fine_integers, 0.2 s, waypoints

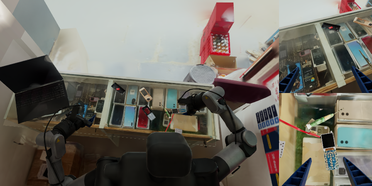R 412 -217 69, 5 38 -92, 100 -4 4, 64. L 337 406 182, 73 -32 -60, -40 -92 1, 101. Camera 0 56 1172, 43 3 -90, 2 -100 -2
41212,-21728,6879,-20527,-19916,-4538,6390,33659,40631,18166,26038,-5357,12924,10100

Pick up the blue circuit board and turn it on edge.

42036,-19955,4891,-19384,-20783,-3785,6312,33659,40631,18166,26038,-5357,12924,10100
